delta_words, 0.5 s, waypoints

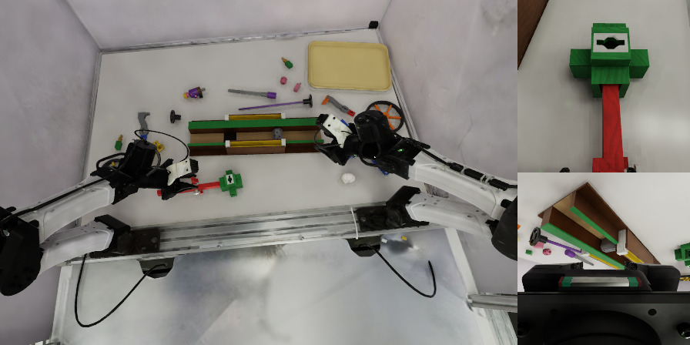R 178 758 387, -61 65 47, -56 7 -82, 50. L -210 814 280, 72 68 14, 20 -1 -98, 32. Camera 885, -1 93 36, 100 2 0

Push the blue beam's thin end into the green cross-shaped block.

R right 142 down 42 away 22 tipnear 14 cw 20 tipright 24 close 1 L right 1 up 2 tipaway 0 open 1
